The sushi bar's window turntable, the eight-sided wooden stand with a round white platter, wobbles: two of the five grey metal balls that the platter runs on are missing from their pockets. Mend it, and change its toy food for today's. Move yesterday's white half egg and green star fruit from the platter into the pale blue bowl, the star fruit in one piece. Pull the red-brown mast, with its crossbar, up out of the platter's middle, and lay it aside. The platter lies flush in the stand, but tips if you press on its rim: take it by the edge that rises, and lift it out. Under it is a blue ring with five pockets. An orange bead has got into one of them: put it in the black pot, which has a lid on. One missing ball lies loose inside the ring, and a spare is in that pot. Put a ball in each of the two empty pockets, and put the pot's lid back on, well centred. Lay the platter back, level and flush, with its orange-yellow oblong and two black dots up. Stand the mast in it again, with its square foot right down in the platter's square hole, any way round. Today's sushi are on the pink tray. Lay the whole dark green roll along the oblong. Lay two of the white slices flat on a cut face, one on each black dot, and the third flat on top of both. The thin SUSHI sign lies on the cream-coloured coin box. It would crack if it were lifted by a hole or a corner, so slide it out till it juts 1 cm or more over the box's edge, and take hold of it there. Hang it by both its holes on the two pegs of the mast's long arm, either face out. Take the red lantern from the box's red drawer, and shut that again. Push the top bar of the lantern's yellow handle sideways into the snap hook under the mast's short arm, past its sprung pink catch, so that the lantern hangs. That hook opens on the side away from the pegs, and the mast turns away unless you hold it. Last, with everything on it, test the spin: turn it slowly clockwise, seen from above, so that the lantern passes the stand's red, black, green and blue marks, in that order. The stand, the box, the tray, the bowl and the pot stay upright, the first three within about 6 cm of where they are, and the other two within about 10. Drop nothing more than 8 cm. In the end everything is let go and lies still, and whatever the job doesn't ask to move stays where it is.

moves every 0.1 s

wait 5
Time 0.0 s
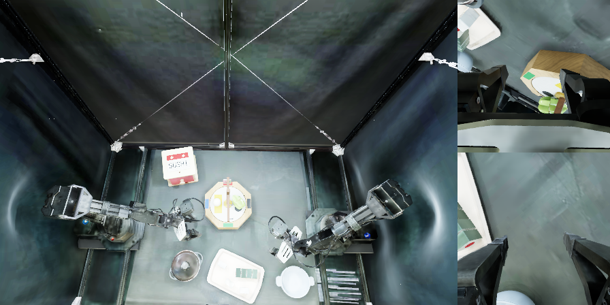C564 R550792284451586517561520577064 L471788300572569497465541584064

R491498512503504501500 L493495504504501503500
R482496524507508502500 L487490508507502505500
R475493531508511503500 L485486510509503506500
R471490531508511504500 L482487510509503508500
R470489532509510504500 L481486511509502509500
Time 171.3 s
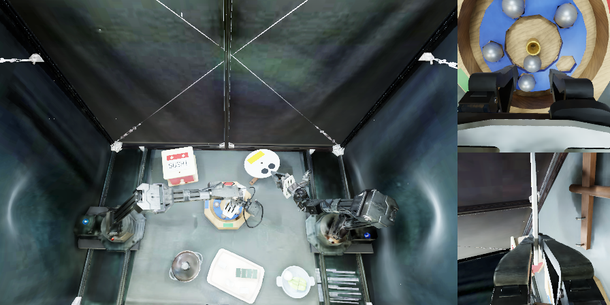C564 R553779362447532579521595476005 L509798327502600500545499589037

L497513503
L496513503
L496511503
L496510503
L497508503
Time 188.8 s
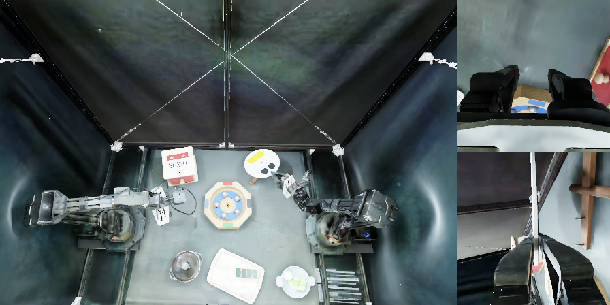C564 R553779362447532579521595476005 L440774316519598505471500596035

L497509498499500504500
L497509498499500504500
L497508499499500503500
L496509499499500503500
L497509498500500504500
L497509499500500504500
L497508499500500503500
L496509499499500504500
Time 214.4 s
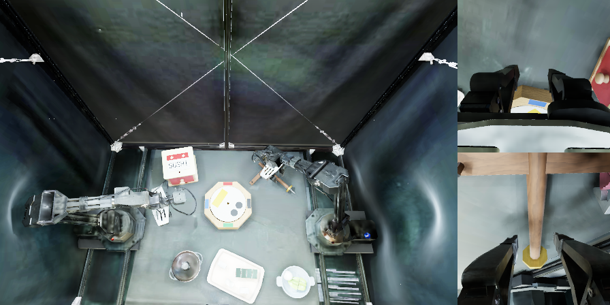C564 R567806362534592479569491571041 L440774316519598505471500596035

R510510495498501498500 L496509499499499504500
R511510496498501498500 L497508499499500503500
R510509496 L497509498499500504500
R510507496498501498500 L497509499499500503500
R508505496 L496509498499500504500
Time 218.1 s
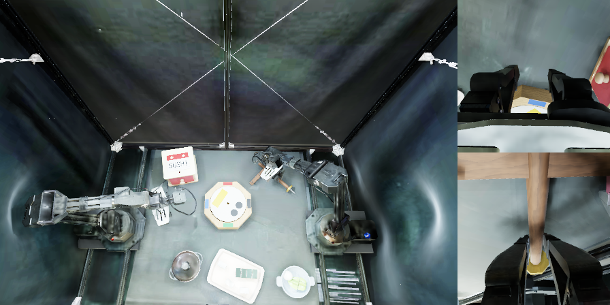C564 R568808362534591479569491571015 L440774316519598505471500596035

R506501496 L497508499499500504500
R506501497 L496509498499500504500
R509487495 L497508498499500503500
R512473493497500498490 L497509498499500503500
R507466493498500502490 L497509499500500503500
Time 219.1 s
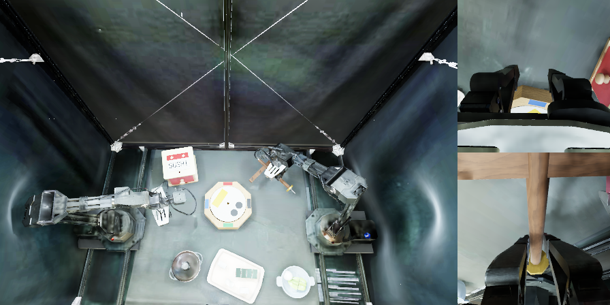C564 R565794358514597481569504572015 L440774316519598505471500596035

R489487492505501521490 L496509499499500504500
R488487492506501521490 L497509499499500503500
R487487492507502521490 L497509498499500504500
R486486492507502521490 L497509499499500504500
R486486492508501520490 L497509499500500503500
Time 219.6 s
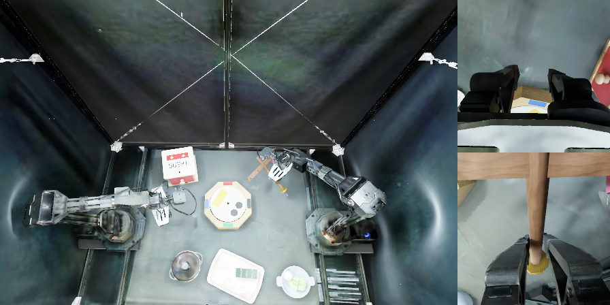C564 R558787355482598492566518573015 L440774316519598505471501596035

R485486492508501520490 L497508499500500503500
R483485491509501520490 L497508499499500503500
R482485490510501519490 L496509499499500504500
R481485490511500518490 L496509499500500504500
R479484489511500518490 L496509499500499504500
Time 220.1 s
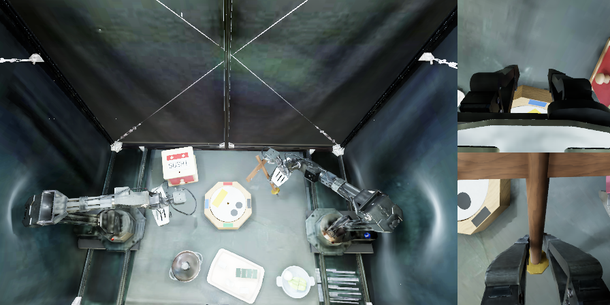C564 R549780352454589507559524577015 L440774316519598505471500596035

R479485488511500517490 L496509499499500504500
R479487488511500516490 L496509499499500504500
R479488489512500516490 L497508498499500503500
R478489489512500516490 L497509499499500503500
R476489488512501515490 L496509499500500504500
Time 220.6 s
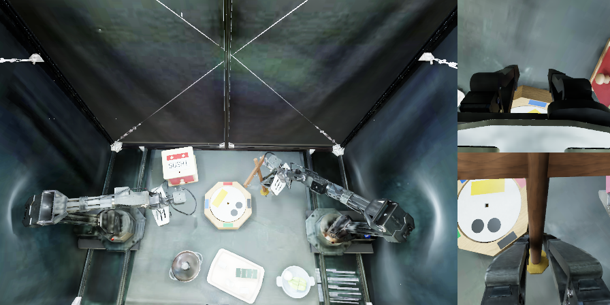C564 R539772347433571522551522583015 L440774316519598505471501596035

R474489488513502514490 L497508499500500504500
R470491485512502511490 L497508499499500503500
R467493484511502508490 L497508499499500503500
R465495484511501506490 L496509498499500504500
R475500489507501503490 L497508499500500503500
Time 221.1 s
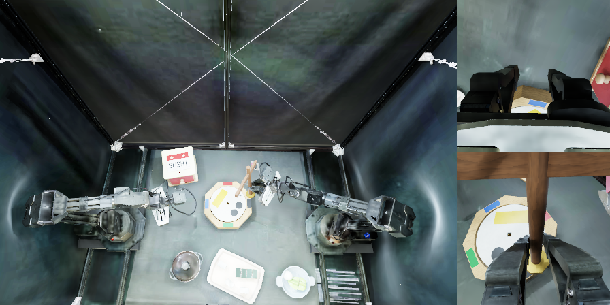C564 R524767340423554534548515586015 L440774316519598505471501596035

R474501490508502503490 L497509500500500503500
R469500490510503504490 L497509499500500503500
R462500484512502504490 L496509499500500504500
R473501489509501502490 L496509499499500504500
R475501492509503502490 L496508498499500504500
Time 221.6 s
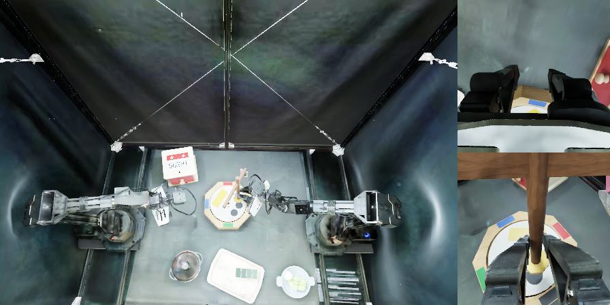C564 R512766334421545542550507586015 L440774316519598505471500596035

R475502494510505501490 L497509498499499504500
R473502490510505501490 L497509499499500503500
R478503490508504501490 L497509499499500503500
R488508497505503501490 L497509499500500503500
R495512501503502500490 L496509499500500504500
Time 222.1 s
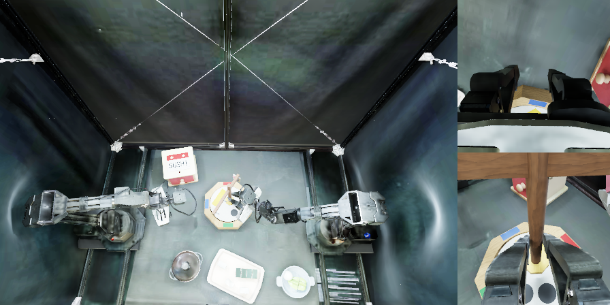C564 R504768330423539550554499584015 L440774316519598505471501596035

R498513503 L496509499500500504500
R499512502 L497508499499499504500
R500511501 L497508499499499504500
R501509500 L497508499499500503500
R500504501501500500490 L497508499499500503500
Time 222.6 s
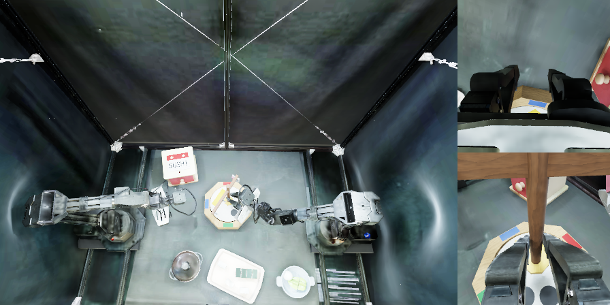C564 R502770331423538551555500583015 L440774316519598505471501596035

R498500501 L497509499500500503500
R499500502 L497508499500500503500
R500501502 L496509499500500504500
R499500502 L496509499499499504500
R499500502 L497508499499499503500
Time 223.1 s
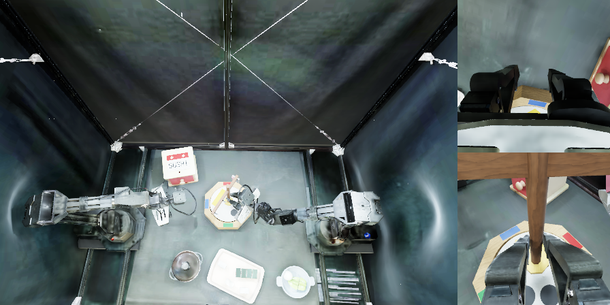C564 R502771331423539551555500583015 L440774316519598505471500596035

R499499502 L497509499499500503500
R499499502 L497509499499500504500
R499500502 L496509499500499504500
R499500502 L497508499500500503500
R499499502 L497508499499500503500
R499500502 L496509499499500504500
R499499502 L497508499499500503500
R499499502 L496509499500500504500
R499500502 L497509499500500504500
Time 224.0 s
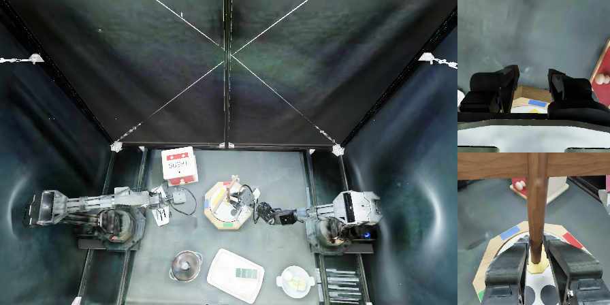C564 R502771331423539551555500583015 L440774316519598505471500596035

R499500502 L496509499500500504500
R499499502 L496509499499500504500
R499499502 L497509499499500504500
R499500502 L496509499499500504500
R499499502 L497508499499500503500
R499499502 L497508499499500503500
R499499502 L497509499500500503500
R499500502 L497509499500500503500
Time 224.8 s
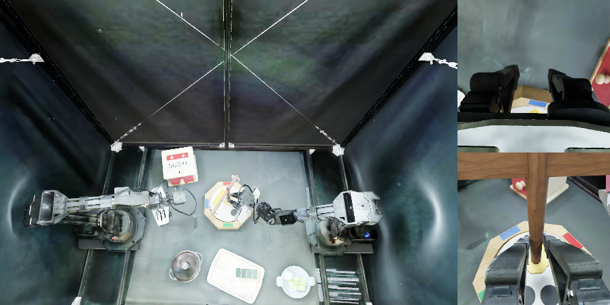C564 R502771331423539551555500583015 L440774316519598505471501596035

R499499502 L497509499500499503500
R499500502 L496509499499500504500
R499500502 L496508499499500504500
R500500503 L496509499499500504500
R500500502 L497509499500500504500
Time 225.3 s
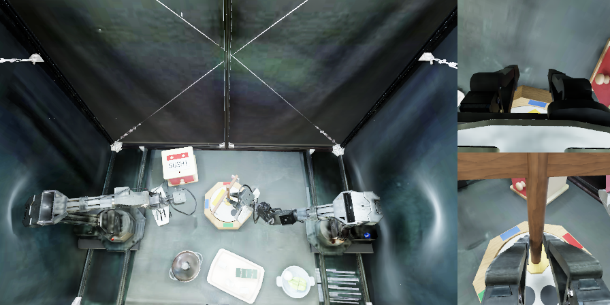C564 R502770331423538551555500584015 L440774316519598505471501596035

R499500502 L497509499500500503500
R499500502 L497508499500500503500
R499500502 L497508499499500503500
R499499502 L496509499499500504500
R500500502 L497509498499500504500
R500500502 L496509499500500504500
R500500502 L497508499499500503500
L497509499499500503500
L496509499499500504500
L497508499500500503500
R500500502 L496508499500500503500
L497509499500500504500
L496509499499500504500
L497509499499500504500
L497509499499499503500
L497509499500500503500
L497509499499499503500
L496509499500500504500
L496509499500500504500
R500502500501501501490 L496509499499500504500
R501504500 L497508499499500504500
R502506500 L497509499499500504500
R503508498 L496509498499500504500
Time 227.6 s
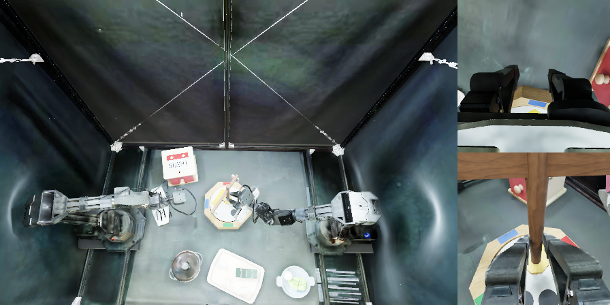C564 R502771332423536553556499583015 L440774316519598505471501596035

R504509498 L497508499500500503500
R505511498 L497508499500500503500
R505510498 L497508499500500503500
R505511498 L497509499499500504500
R505511499 L497509499499500504500
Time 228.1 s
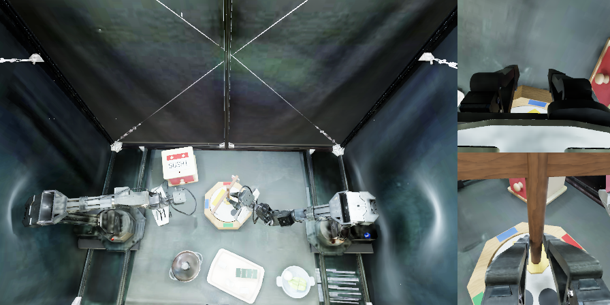C564 R502773332423536552556499583015 L440774316519598505471500596035

R504511498 L497509498499500503500
R505510499 L496509499500500503500
R504511498 L497508499500500503500
R504510499 L496509499499500504500
R504511498 L497509499499500504500
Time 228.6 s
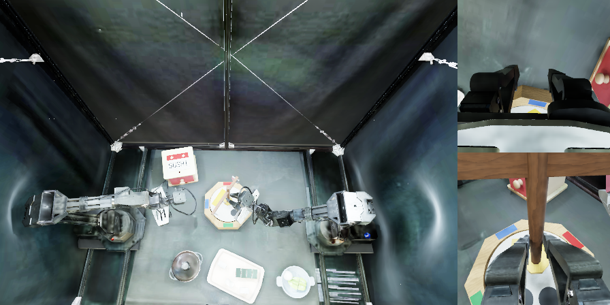C564 R502775332423536552556499583015 L440774316519598505471501596035

R503509497 L497509499499500503500
R503510497 L497509499500500503500
R504511497 L496509499500500504500
R504510497 L496509499500500504500
R504509498 L496509499499500504500
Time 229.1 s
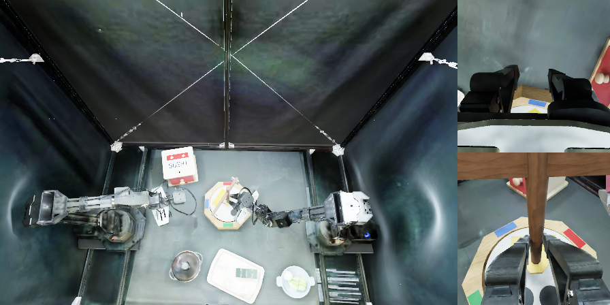C564 R502778332423536553556499583015 L440774316519598505471500596035

R504510497 L496509499499500504500
R504509497 L497508499499500504500
R505511498 L497509499500500504500
R505510498 L497509500500500503500
R505510498 L497508499499500503500
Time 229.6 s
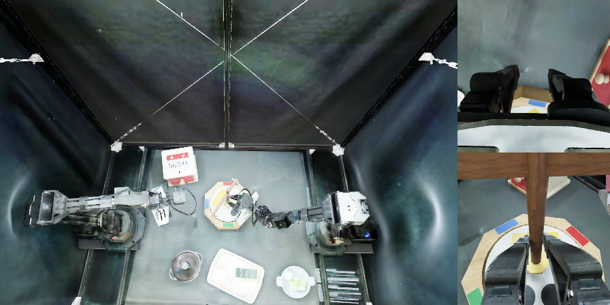C564 R502780331422536552555499583015 L440774316519598505471500596035

R505510499 L497509499499500503500
R505511499 L497509499500499504500
R505510500 L496509499500500504500
R505509499 L496509499500500504500
R505509500 L497509498499500504500
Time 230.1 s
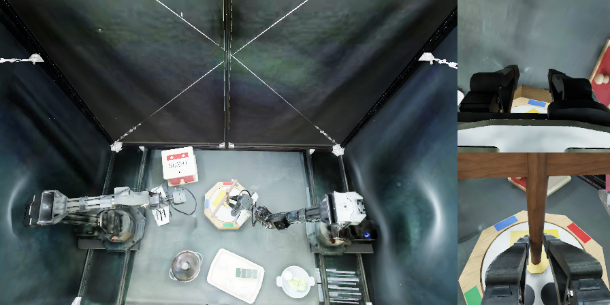C564 R502782331422536552555499583015 L440774316519598505471500596035

R505510500 L497508499499500503500
R505509499 L497508499499500503500
R504506499 L496509499499500504500
R503505500 L497509499500500504500
R502503501500500499490 L497509499500500503500
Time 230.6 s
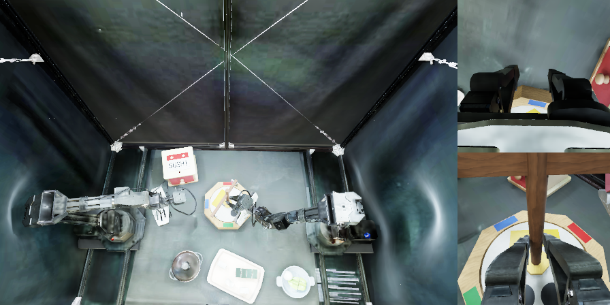C564 R502783331422535552555499583015 L440774316519598505471501596035

R502503501 L497509499500500503500
R502503501 L497509499499500504500
R503503501 L497509499499500504500
R503503500 L496509498499500504500
R502503501 L497508499500500503500
R502502501 L497508499500500503500
R503504500 L497509499500500504500
R503503501 L496509499499500504500
R502502500 L497508499499500503500
R503504500 L497509498499500504500
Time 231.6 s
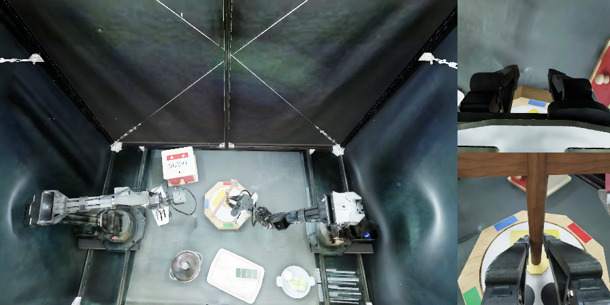C564 R502783331422535552555499583015 L440774316519598505471501596035

R502503501 L497509499499500504500
R502503501 L497509499499500503500
R503504500 L497508499500500503500
R503504501 L496509499500500504500
R503504501 L496509499500500504500
R502503500 L497509499499500504500
R503504500 L496509499499500504500
R503504501 L497508499499500503500
R503503501 L497508499499500503500
R502503501 L497509499500500504500
R503504501 L497509499500500503500
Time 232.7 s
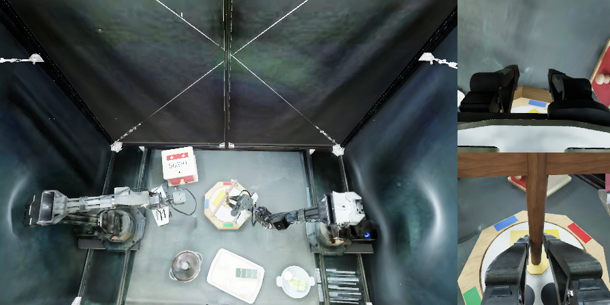C564 R502783331422535552555499583015 L440774316519598505471500596035

R503504501 L497508499500500503500
R503503501 L497508499499500503500
R503504501 L496509499499499504500
R503504501 L497508499499499504500
R505506500498500498527 L496509499500500504500
R506509500498500497527 L497508499500500503500
R517500493498500498520 L497508499499500503500
R527490485499501499500 L497508499499500503500
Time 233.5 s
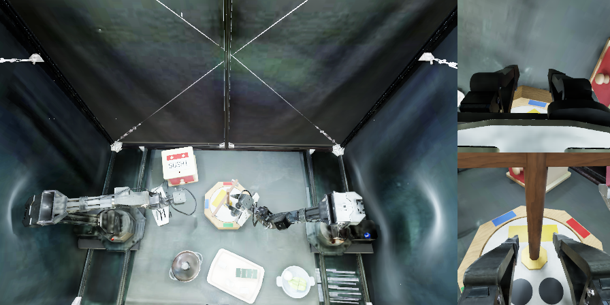C564 R504783330423537552556499583039 L440774316519598505471501596035

R527488477499497497519 L497509499500500503500
R522491470499493495519 L497509499500500504500
R513496472499490492511 L497508499500500503500
R505498474498489491500 L497508499499500503500
R500501477498487490500 L497509499499500504500
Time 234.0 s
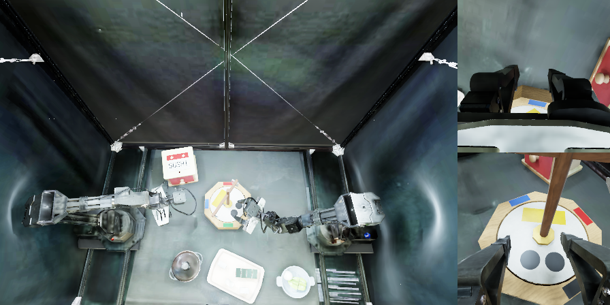C564 R510781320422545542544493589058 L440774316519598505471500596035

R498503479498486489500 L496509499499499504500
R495503477498484489500 L497508499499499503500
R494502476498483490500 L497508499499500503500
R494504475497482491500 L497508499500500503500
R494506476497482491500 L497508499500500503500
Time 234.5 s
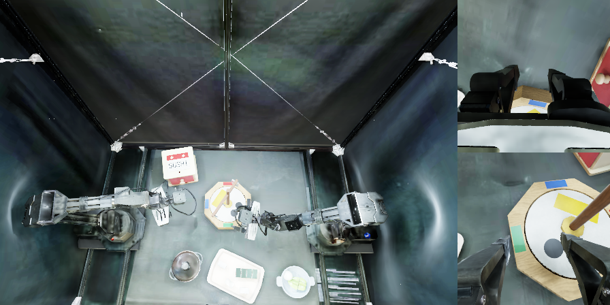C564 R508784309422560520516487598058 L440774316519598505471501596035

R493506475498480491500 L497509499500500504500
R494507475498480492500 L497508499499500503500
R495508475497480492500 L497508499499499503500
R495507476497480493500 L497509498499499504500
R495506476497480494500 L497509499500500504500
